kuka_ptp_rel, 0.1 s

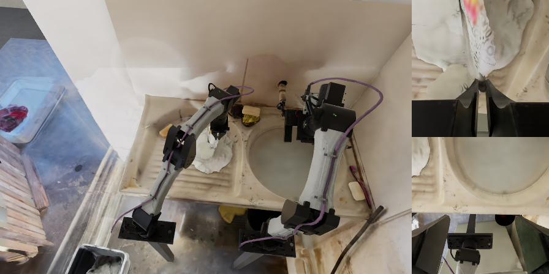R joints -12 85 111 -87 -5 -11, 275 -279 325, 49 -1 -87, 0 -100 1, 87. L joints -30 142 140 -82 -6 -35, 407 -7 99, 14 3 -99, 9 -100 -2, 9. Camera -185 7 998, 54 3 -84, 10 -100 2

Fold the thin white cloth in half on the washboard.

L: PTP_REL {A1 -0.65, A2 0.51, A3 -1.05, A4 1.52, A5 -0.08, A6 -0.61}
L: GRIP(0.0)
